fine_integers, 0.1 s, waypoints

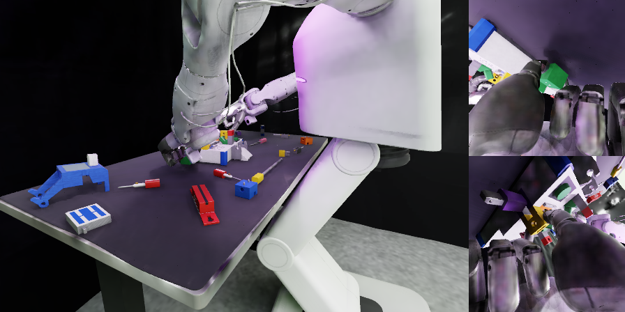R 488 -80 75, -13 63 -77, -98 -20 0, 28, tips -39 -76 199, -36 -112 198, -18 -75 99, 1 -78 90, 19 -87 80. L 474 185 21, 14 -49 -86, 97 24 2, 31, tips -44 76 197, -44 118 199, -17 75 101, 3 76 93, 21 82 84. Camera -30 775 243, 47 -85 -26, -88 -48 0
48787,-8003,7544,-20203,16457,7297,2848,-3895,-7631,19887,-3628,-11238,19788,-1754,-7462,9888,109,-7829,9046,1940,-8664,7998,47416,18542,2103,16551,21063,-4228,3147,-4439,7632,19718,-4368,11817,19852,-1658,7478,10077,274,7579,9276,2056,8249,8422

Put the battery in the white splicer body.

48714,-7958,7513,-20178,16479,7269,2023,-3923,-7549,19913,-3645,-11281,19804,-1754,-7461,9889,109,-7829,9046,1939,-8666,7996,47427,18226,2107,16569,21203,-4173,2296,-4444,7618,19722,-4357,11791,19844,-1660,7481,10074,278,7574,9282,2056,8250,8422
